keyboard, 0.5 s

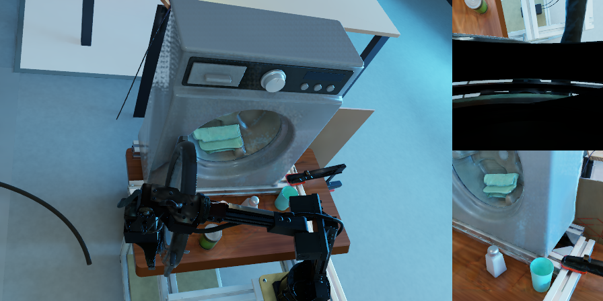R 82 660 291, 21 98 -1, 6 -3 -100, 0. Camera 918, 24 75 61, 95 -31 0

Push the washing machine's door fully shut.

> d57 f9 w10 i3 e2 l2
